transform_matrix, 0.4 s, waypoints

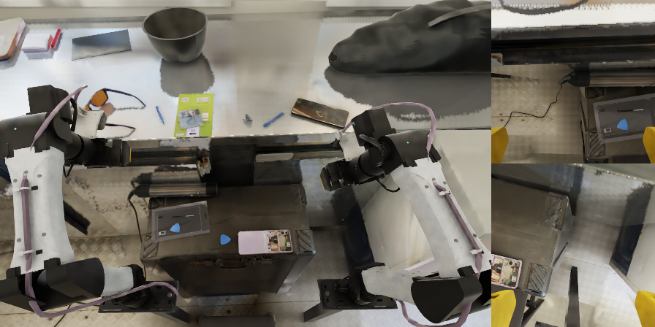R 246 -252 241, 32 9 -94, 27 -96 0, 85. L 273 363 304, 45 2 -89, 2 -100 -1, 94. Camera -126 15 859, 56 -1 -83, -1 -100 1
right matrix: 0.907 0.271 0.322 0.246 0.254 -0.963 0.092 -0.252 0.335 -0.002 -0.942 0.241; gripper: 0.085
left matrix: 0.893 0.019 0.450 0.273 0.011 -1.000 0.021 0.363 0.450 -0.014 -0.893 0.304; gripper: 0.094

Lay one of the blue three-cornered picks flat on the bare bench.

right matrix: 0.882 0.395 0.256 0.225 0.379 -0.919 0.110 -0.191 0.279 0.000 -0.960 0.207; gripper: 0.076
